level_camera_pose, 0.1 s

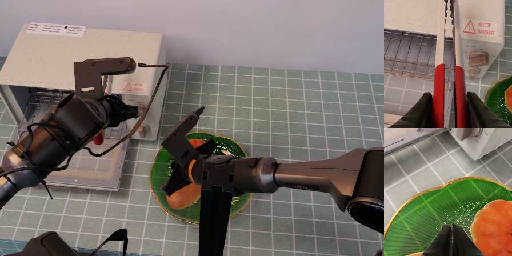R -34 808 487, -40 74 54, 67 -17 72, 0. L -166 636 500, -3 74 67, 100 0 4, 23. Camera 926, 0 81 58, 100 0 0
R491702372460574554567483572000 L458659375497574567600500504023

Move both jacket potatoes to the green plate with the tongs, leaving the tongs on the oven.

R475710370457570557561477575000 L451658390473570566593500538000
